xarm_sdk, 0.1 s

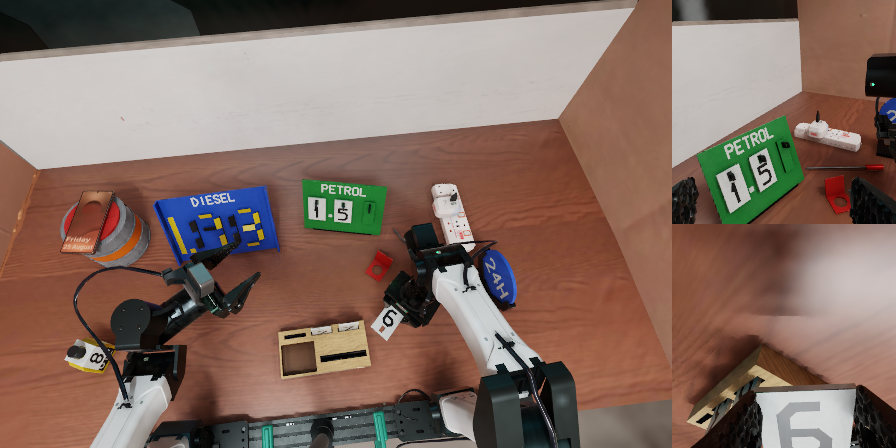R 215 -183 91, -8 30 -95, -72 -68 -16, 43. L 294 104 273, 55 -84 5, -83 -55 -6, 68. Camera 49 -50 878, 45 -3 -89, -10 -99 -2
right.set_servo_cartesian([214.8, -182.7, 90.6, -170.6, 15.4, -43.9])
right.set_gripper_position(384)
left.set_servo_cartesian([293.7, 103.6, 273.4, -46.5, -85.5, 169.8])
left.set_gripper_position(607)

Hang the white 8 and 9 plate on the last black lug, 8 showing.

right.set_servo_cartesian([228.6, -139.2, 125.3, -165.3, 27.9, -49.0])
right.set_gripper_position(289)
left.set_servo_cartesian([251.0, 94.1, 248.9, 31.5, -84.6, 82.6])
left.set_gripper_position(624)
